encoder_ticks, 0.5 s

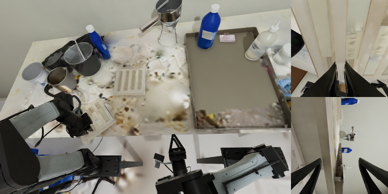R joints 108 158 75 -86 79 79, 93 -28 25, 100 8 -3, 3 1 100, 89. L joints 23 83 34 -47 -1 -15, 156 373 55, -10 -1 -100, 58 -81 -5, 17. Camera -2 4 695, 43 12 -90, -4 -99 -15
3277,3844,2896,1066,2945,2952,89,2308,2987,2430,1518,2033,1874,17

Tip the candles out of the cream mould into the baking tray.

3277,3844,2896,1066,2945,2952,88,2128,2915,2412,1518,2047,1991,0
